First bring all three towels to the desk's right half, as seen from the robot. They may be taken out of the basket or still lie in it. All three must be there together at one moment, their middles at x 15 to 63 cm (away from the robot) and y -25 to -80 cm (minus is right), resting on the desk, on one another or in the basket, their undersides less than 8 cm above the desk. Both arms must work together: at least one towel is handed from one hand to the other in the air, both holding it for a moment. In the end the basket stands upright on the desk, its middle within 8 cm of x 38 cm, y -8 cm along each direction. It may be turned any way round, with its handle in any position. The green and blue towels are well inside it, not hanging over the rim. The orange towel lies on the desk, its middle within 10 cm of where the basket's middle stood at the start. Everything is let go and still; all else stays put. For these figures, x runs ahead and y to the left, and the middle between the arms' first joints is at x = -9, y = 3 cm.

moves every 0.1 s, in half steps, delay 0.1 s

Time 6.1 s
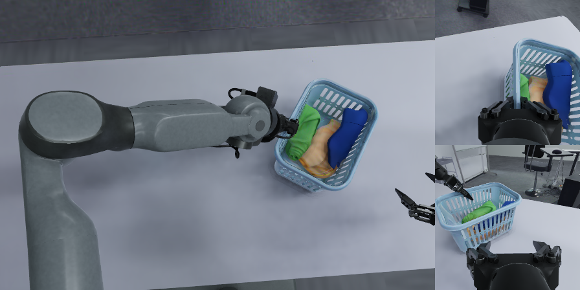C572 R619713301464557574590500544090e595695173 L560725343553578533582463456013e443624296

L581512493500504496490
L542526503
L526532506e520542497
L514522503e506534498
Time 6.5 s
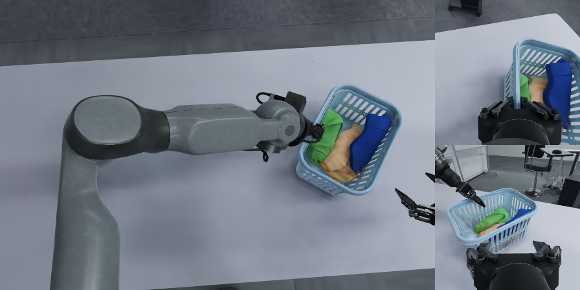C572 R619713301464557574590500544090e595695173 L574728342555577532580462454013e455631298

L504512498
L500506496498500500518
L498506496500500500518
L498506496500500500515
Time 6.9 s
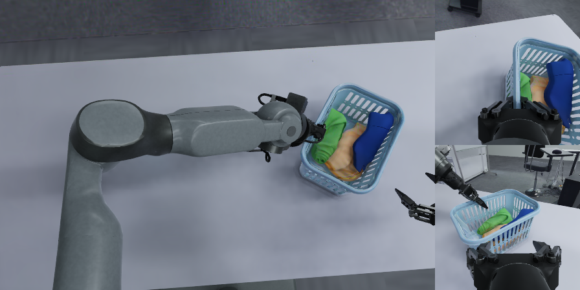C572 R619713301464557574590500544090e595695173 L575730342556577532580461454021e455635297

hold
hold
hold
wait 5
L500498500500500500470
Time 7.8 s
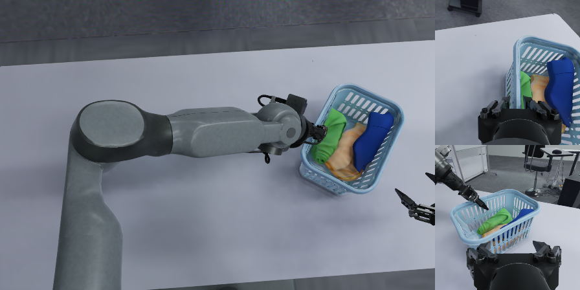C572 R619713301464557574590500544090e595695173 L575730342556577532580461454030e455635297

L500500500500500500470
L500500500500500500481
L500500502500500500488
L500500502500500500487
